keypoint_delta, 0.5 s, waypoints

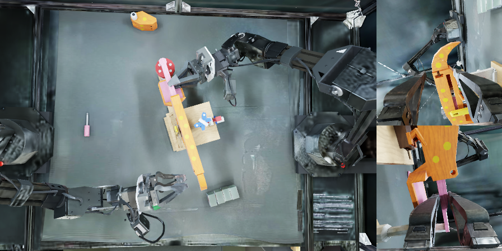R 0 680 143, -84 -3 -54, -6 -99 14, 13. L 26 666 -107, 99 1 14, -4 98 21, 48. Camera 846, 6 100 5, 100 -6 0

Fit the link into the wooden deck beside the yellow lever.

R500500500499487502501513498 L493501500499504501500495500
